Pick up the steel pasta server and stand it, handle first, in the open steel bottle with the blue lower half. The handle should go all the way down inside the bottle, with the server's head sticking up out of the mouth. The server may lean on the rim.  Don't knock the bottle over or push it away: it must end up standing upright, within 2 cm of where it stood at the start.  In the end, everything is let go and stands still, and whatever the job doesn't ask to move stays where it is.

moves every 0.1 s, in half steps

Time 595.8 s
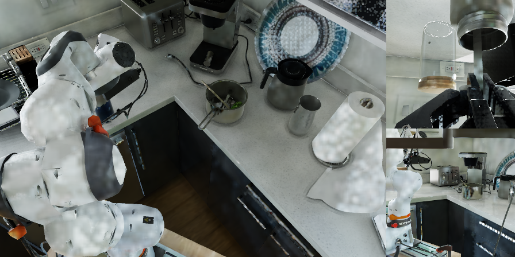C553 R402682449442563552434501425011e444609304

R497508493
R501506496
hold
hold
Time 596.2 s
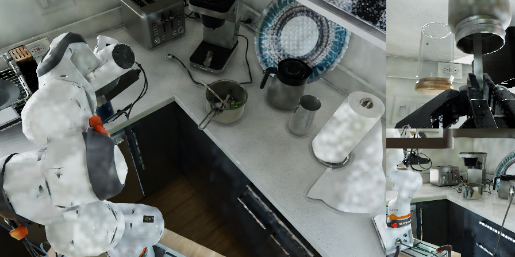C553 R402683448442563551435502424011e445609304

hold
hold
R500498500500500500540
R500498498500500500540
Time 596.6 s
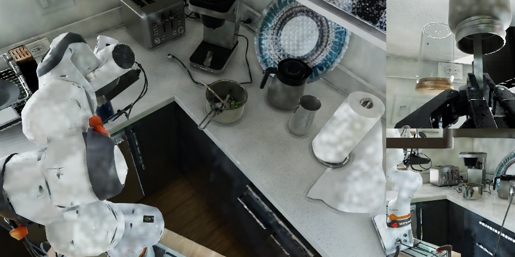C553 R402683448442563551435502424017e445609304

R500498498500500500540
R500498498500500500540
R500498498500500500540
R500498498500500500540
